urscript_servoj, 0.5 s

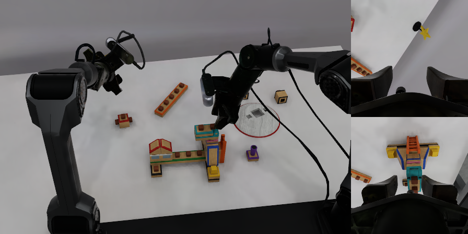R joints 27 109 -73 24 53 -71, 301 -50 170, 2 34 -94, -100 6 0, 44. L joints -9 106 -61 18 -2 34, 489 238 206, 77 -13 -62, 58 55 61, 53. Camera -489 151 1047, 68 -7 -73, -11 -99 0
servoj([0.4738, 1.8940, -1.2737, 0.4226, 0.9172, -1.2410]) # right
rq_move(143) # right
servoj([-0.1586, 1.8562, -1.0727, 0.3200, -0.0339, 0.5929]) # left
rq_move(119) # left

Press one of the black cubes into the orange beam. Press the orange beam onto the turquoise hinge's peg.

servoj([0.4007, 1.8990, -1.3017, 0.3957, 0.8876, -1.0811]) # right
rq_move(144) # right
servoj([-0.2445, 2.0951, -1.3830, 0.1231, 0.1788, 0.5401]) # left
rq_move(118) # left
